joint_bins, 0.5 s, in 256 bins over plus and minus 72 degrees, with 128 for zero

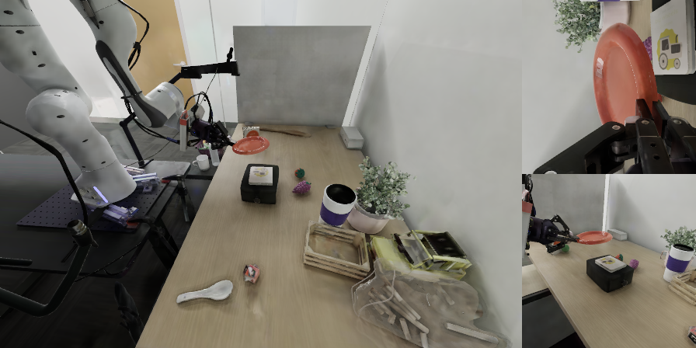R joints 31 -1 4 -161 -124 119 71, 468 130 172, 93 -25 -28, -27 5 -96, 8. Camera 624 -523 539, -5 78 -62, 100 7 0

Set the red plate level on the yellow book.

125 142 124 135 126 123 135 0
